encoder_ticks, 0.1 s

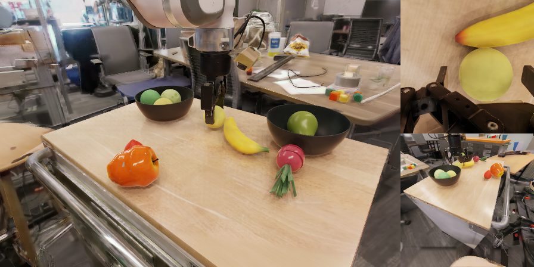R joints -4 33 1 -93 -2 125 -113, 680 -39 28, -2 0 -100, -94 -34 2, 87. Camera 207 -385 292, 68 57 -47, 63 -78 -3
2006,2426,2055,992,2028,3472,768,87

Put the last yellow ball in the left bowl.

2006,2426,2053,969,2028,3508,772,83
